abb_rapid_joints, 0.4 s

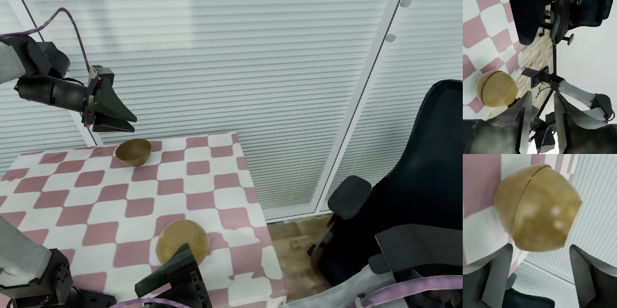R joints 99 102 48 6 53 -51, 97 66 91, 73 53 -44, 34 29 90, 68. L joints 17 90 86 -73 62 -8, 300 242 279, 36 -81 -45, 6 -46 88, 26. Camera -81 -54 563, 74 13 -66, 17 -99 0
T_ROB_R: MoveAbsJ [98.6,101.8,48.5,6.1,52.7,-51.2], vmax, fine, tool0;
T_ROB_R: g_MoveTo 68.1;
T_ROB_L: MoveAbsJ [16.9,89.6,86.1,-72.6,62.2,-8.1], vmax, fine, tool0;
T_ROB_L: g_MoveTo 25.6;

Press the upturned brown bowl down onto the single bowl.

T_ROB_R: MoveAbsJ [97.7,101.9,50.0,5.1,52.3,-51.8], vmax, fine, tool0;
T_ROB_R: g_MoveTo 67.6;
T_ROB_L: g_MoveTo 26.3;
